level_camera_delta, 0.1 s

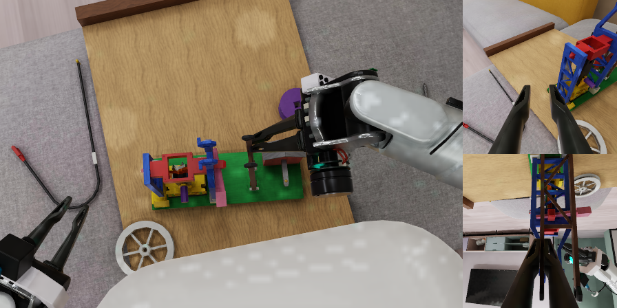R 29 574 128, -72 69 -6, 8 0 -100, 3. L -193 607 53, 41 34 85, 90 0 -43, 18. Camera 781, 0 98 20, 100 0 0

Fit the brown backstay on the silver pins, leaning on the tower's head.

R500499503500500500497 L500500500500500500500
